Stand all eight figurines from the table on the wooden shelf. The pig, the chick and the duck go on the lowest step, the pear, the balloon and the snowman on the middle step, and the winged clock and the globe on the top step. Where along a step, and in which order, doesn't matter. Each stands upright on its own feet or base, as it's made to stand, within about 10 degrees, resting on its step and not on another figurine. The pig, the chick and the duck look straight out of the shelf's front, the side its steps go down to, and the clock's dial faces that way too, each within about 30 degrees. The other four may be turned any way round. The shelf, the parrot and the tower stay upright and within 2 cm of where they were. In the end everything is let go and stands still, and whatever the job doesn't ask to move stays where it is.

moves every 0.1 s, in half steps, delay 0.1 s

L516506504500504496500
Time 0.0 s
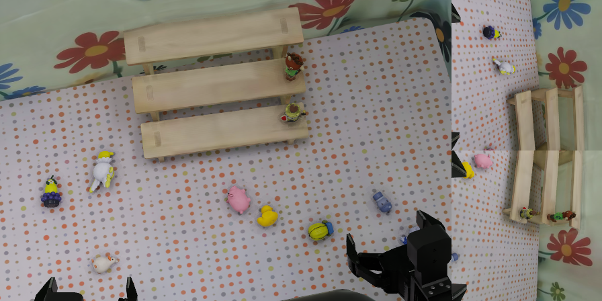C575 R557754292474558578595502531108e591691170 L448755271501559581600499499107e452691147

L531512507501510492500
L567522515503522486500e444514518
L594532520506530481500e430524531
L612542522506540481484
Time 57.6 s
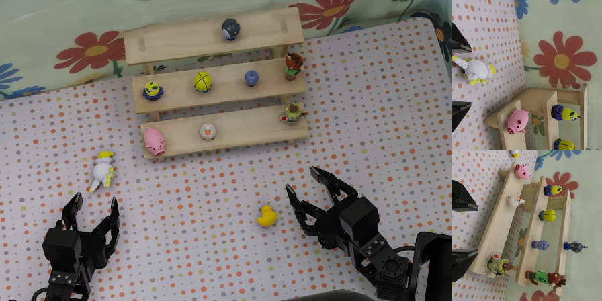C575 R535768307447539575582501557044e622688255 L443786307514536592599497486055e407700214

R618474428483518490500 L490532535512500501500
R618474428483518490500 L490522519
R610476431483516490500 L491506509
R605476436485516490500 L497500506
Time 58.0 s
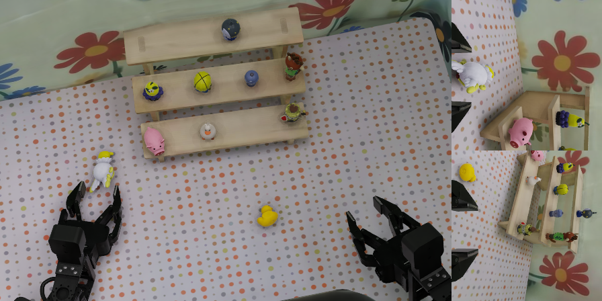C575 R559763294460551576589501546044e635674247 L443791312514532594599498486056e418709217

R575482453489512493500 L496498504
R550490467490508495500 L496498504
R522494484494504497500 L498498504
R507500491 L498498504
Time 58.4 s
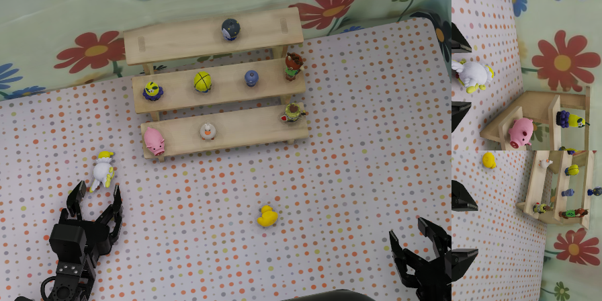C575 R571760287467557575592500540044e640665243 L442791312514532594599498486056e418709217

R500502496 L498498504
R500502496
R500502496
R500502496
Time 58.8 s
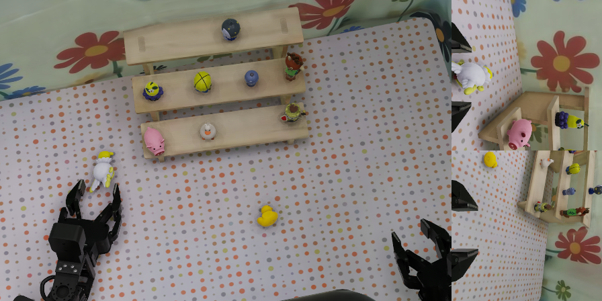C575 R571760287467557575592500540044e640664242 L442791312514531594599498486056e418709217

hold
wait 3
L501504512
L503510526502498500500
L506510535
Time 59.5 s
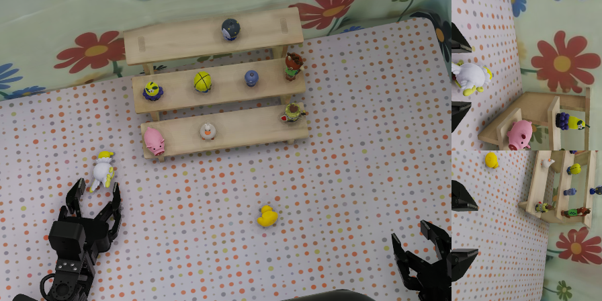C575 R571760287467557575592500540044e640664242 L442792315513531594599499487056e421710219

L504512535
L499508526
L499504514
L499502506500498502470
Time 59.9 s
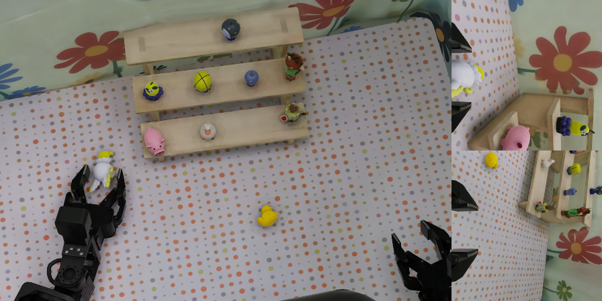C575 R571760287467557575592500540044e640664242 L443793320513530594599499487056e426712222

L500502502500498502470
L504502500500500500479
L502502498498500500489
L502494498498500500489
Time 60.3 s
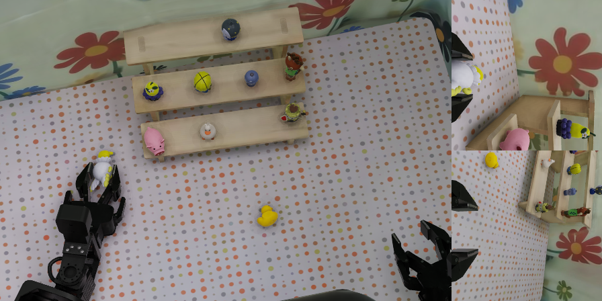C575 R571760287467557575592500540044e640664242 L443794320512530595599499488038e425711222

L502488498500502500489
L502462496496506500490
L503440494490510499490
L507428491474534501490
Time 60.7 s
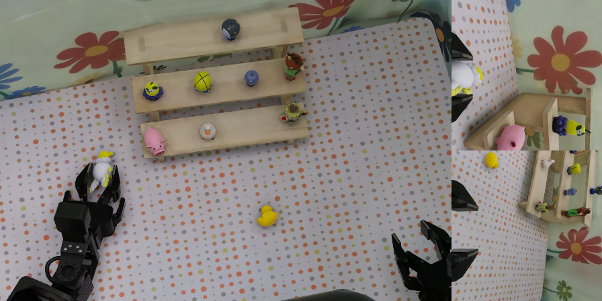C575 R571760287467557575592500540044e640664242 L442787319514535593599499485038e414703221

L520430482458554502490
L510430483453558511490
L514436485454560517490e440402518
L514456485455556526490e470434535
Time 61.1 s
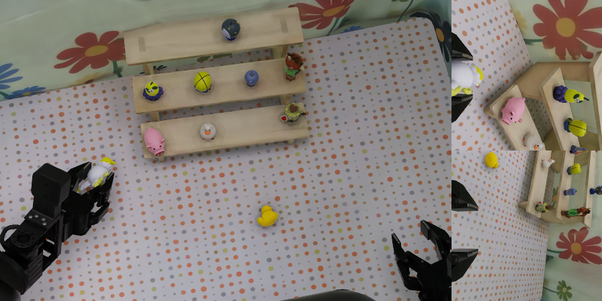C575 R571760287467557575592500540044e640664242 L445778312545570555582492443038e395682226

L507472491456550534490
L509494489453544541490
L511512487453540547490
L512526485450532553490
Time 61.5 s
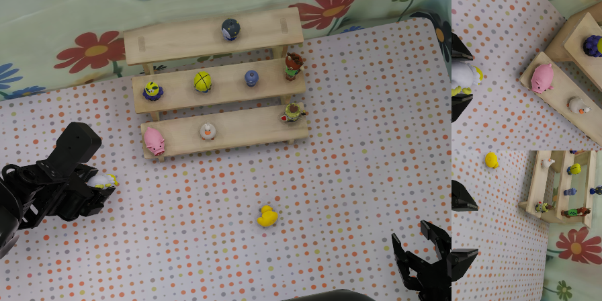C575 R571760287467557575592500540044e640664242 L447778307533593516565490425038e400677240

L506534484447524561490
L507536487450514557490
L503536488454506552490e666524604
L493528493473502531490
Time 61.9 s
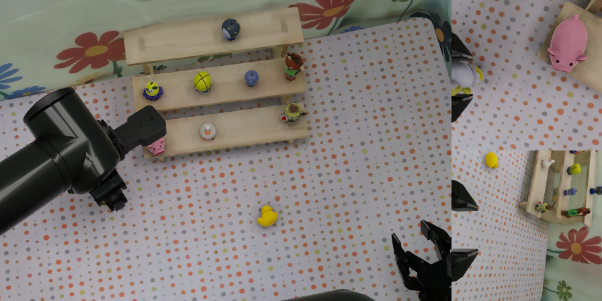C575 R571760287467557575592500540044e640664242 L448786304495597477561485422038e420679263

L494520499493500513490
L484510500
L496506498
L498502498
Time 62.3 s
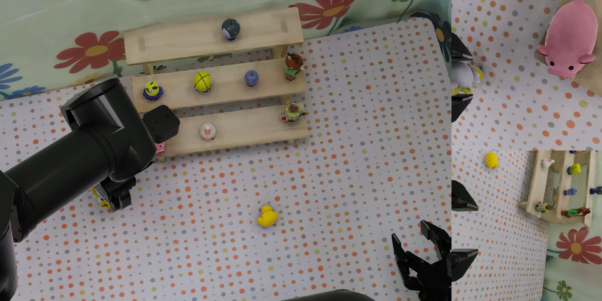C575 R571760287467557575592500540044e640664242 L447788304489596474562486423038e431681268

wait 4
L502508496502500500490
L505514494504500500490
L503514494
L500512496
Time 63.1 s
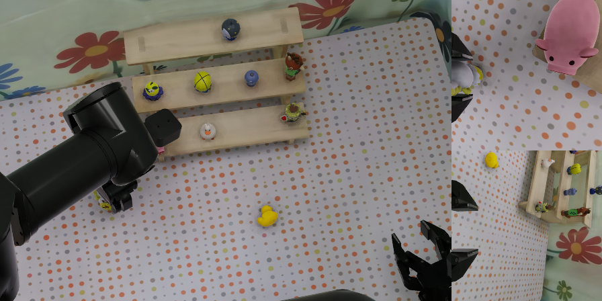C575 R571760287467557575592500540044e640664242 L448790303489596476561488422038e431682267

L500508500500500500520
L502504500500500500520
L500500500500500500515
L500500500500500500505
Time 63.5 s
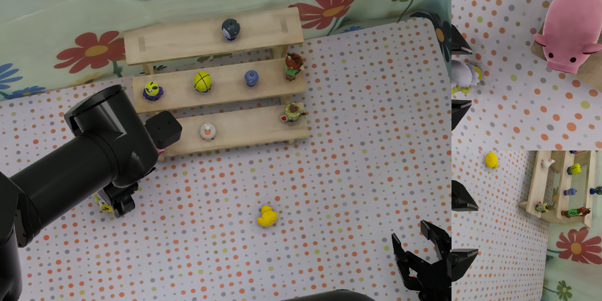C575 R571760287467557575592500540044e640664242 L448791303488596476561488422055e432683267

hold
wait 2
L500494502
L500488502
L501460506
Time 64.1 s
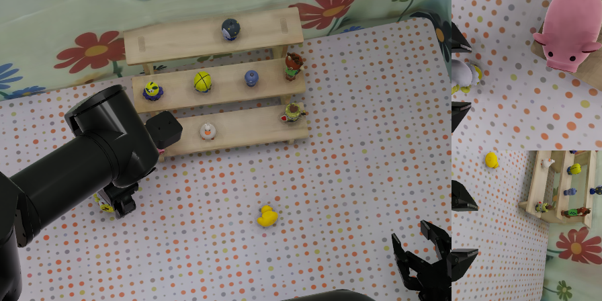C575 R571760287467557575592500540044e640664242 L448790303488596476561488422056e429681266

L505436511
L505412511516498480500
L504402502532496459500
L491418491546482446506
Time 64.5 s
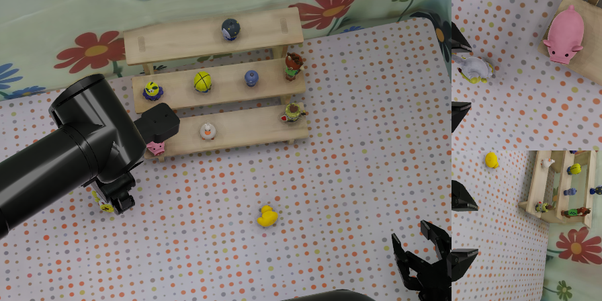C575 R571760287467557575592500540044e640664242 L448775304502599486561488422056e415677257

L502440480553472439506
L493486467550456449509
L491520467544444460506
L494548463541438474505
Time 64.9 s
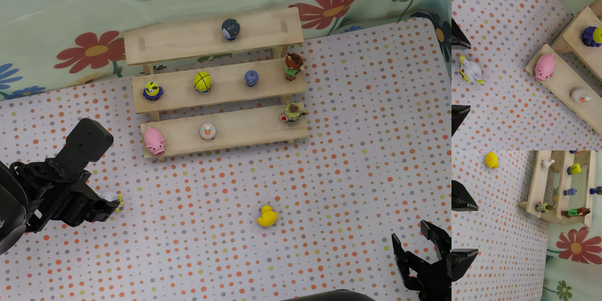C575 R571760287467557575592500540044e640664242 L448769302535588532579491439065e392675228

L490562463540434486500
L501566468535440494500
L501570472530444499500
L507552487516468500500
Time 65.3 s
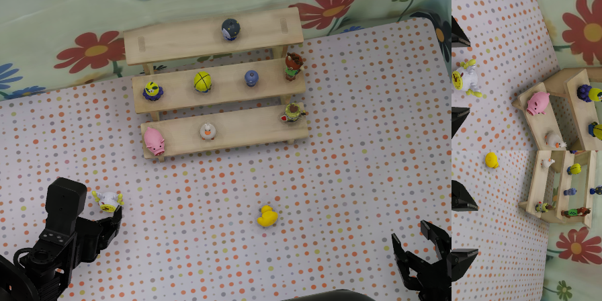C575 R571760287467557575592500540044e640664242 L445779301515570569598500479067e392682213

L507540489500492498500
L495512508
L499502506
hold
